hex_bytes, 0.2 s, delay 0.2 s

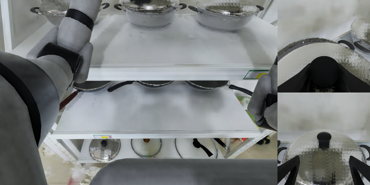R 386 78 584, 0 18 98, 100 0 0, 75. L 44 88 661, 58 29 76, 79 -1 -61, 40. Base. Camera 244, 0 72 70, 100 0 0

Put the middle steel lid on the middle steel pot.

8008008008008008002548227EC8CA85A8337FCFFF800800800
